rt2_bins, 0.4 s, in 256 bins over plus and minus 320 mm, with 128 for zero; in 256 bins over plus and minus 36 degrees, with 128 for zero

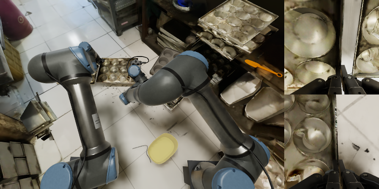R 713 77 86, 50 1 -87, 0 -100 -2, 4. L 834 411 87, 33 1 -94, 0 100 1, 3. Camera 76 1 1007, 44 2 -90, 3 -100 -1

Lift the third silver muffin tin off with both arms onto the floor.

0 128 128 123 128 128 128 255 128 128 123 128 128 128 255
